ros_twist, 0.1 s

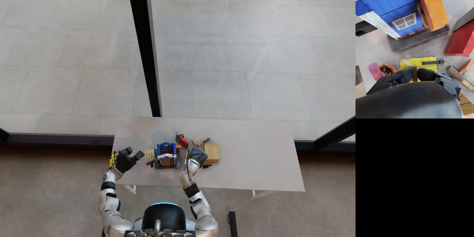R 337 -111 49, 3 27 -96, 96 -29 -5, 7, tips -19 82 125, -18 94 120, -51 43 53. L 342 134 103, 55 -61 -57, 17 -58 79, 25, tips 20 65 126, 15 92 124, 47 33 51. Camera 31 -30 1110, 45 -1 -89, 0 -100 2

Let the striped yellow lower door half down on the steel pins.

right_twist: {linear: {x: 0.000, y: 0.000, z: 0.000}, angular: {x: 0.00, y: 0.00, z: 0.00}}
right_gripper: {position: 0.000}
right_thumb: {thumb_x: 0.000, thumb_y: 0.000, thumb_z: 0.000}
right_index: {index_x: 0.000, index_y: 0.000, index_z: 0.000}
right_middle: {middle_x: 0.000, middle_y: 0.000, middle_z: 0.000}
left_twist: {linear: {x: 0.000, y: 0.000, z: 0.000}, angular: {x: 0.00, y: 0.00, z: 0.00}}
left_gripper: {position: 0.029}
left_thumb: {thumb_x: 0.000, thumb_y: 0.000, thumb_z: 0.000}
left_index: {index_x: 0.000, index_y: 0.000, index_z: 0.000}
left_middle: {middle_x: 0.000, middle_y: 0.000, middle_z: 0.000}
